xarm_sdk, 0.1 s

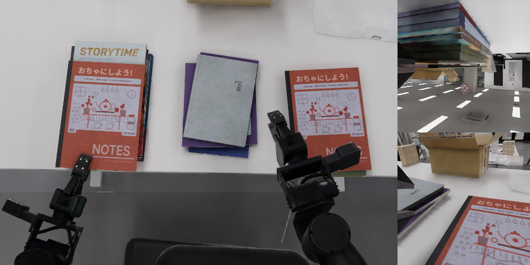R 416 -118 87, 81 32 -50, -46 -19 -87, 29. L 289 301 76, 97 -24 0, 0 1 100, 4. Camera 138 31 1152, 22 2 -98, 9 -100 0
right.set_servo_cartesian([416.3, -118.3, 87.5, -119.9, -0.5, -68.1])
right.set_gripper_position(228)
left.set_servo_cartesian([289.4, 301.2, 76.3, 90.1, 0.3, 76.2])
left.set_gripper_position(32)

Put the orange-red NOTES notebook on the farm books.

right.set_servo_cartesian([416.3, -118.3, 87.3, -119.8, -0.4, -68.1])
right.set_gripper_position(223)
left.set_servo_cartesian([291.5, 302.9, 72.4, 89.6, 0.1, 76.3])
left.set_gripper_position(0)
